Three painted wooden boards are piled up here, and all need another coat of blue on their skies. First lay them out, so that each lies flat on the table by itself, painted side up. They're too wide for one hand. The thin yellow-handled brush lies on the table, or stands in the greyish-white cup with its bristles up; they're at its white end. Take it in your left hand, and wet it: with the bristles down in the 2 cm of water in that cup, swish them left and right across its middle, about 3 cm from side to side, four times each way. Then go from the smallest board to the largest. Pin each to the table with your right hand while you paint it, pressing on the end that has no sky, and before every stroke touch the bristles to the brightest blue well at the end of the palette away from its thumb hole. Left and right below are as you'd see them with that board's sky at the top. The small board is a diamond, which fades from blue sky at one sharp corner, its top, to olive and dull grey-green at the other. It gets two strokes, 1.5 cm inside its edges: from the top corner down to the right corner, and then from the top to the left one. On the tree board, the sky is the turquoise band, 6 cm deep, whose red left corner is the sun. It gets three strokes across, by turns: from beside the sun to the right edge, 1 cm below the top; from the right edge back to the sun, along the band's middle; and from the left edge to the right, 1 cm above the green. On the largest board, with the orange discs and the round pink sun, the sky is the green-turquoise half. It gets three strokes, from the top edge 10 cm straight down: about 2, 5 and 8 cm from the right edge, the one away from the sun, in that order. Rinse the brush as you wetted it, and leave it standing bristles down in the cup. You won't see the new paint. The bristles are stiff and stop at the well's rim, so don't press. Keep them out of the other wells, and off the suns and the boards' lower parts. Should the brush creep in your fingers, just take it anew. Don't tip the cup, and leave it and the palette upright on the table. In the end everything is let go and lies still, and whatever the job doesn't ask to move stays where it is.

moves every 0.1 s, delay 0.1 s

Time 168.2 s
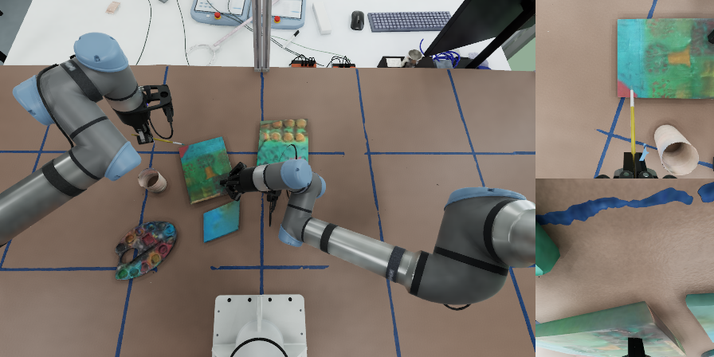C570 R469701316426566513483500401000 L417669339488599496531501405004

R501504499
R501504499
R501504499
R501504499
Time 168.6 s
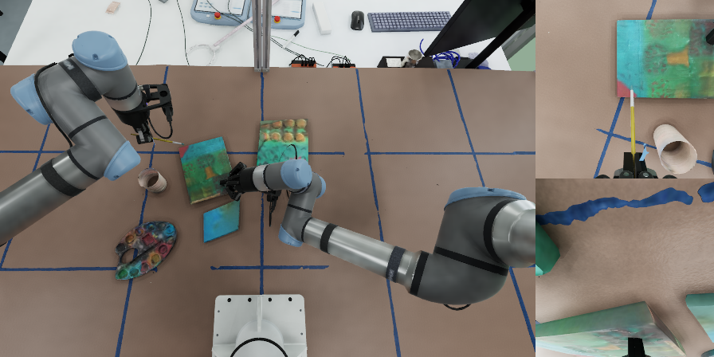C570 R469701316426566513483500401000 L417668339488599497531501405004

R501504499
R501504499
R501504499
R501504499
R501504499
R501504499 L500501500
R501504499 L501502498500498500496
R501504499 L503503495500496500496
R501504499 L504505491500493500496
R501504499 L507507487501490499496
R501504499 L509507483501487499496
R501504499 L510508479502484498496
